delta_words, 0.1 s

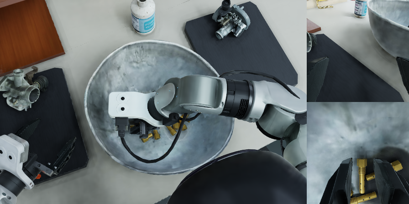R -43 666 211, -52 85 -3, -3 1 100, 25. L -190 612 182, 47 23 85, 88 -9 -47, 81. Camera 690, 0 93 37, 100 0 0

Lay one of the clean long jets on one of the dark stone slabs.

R down 2 near 1 tipaway 0 close 25 L right 0
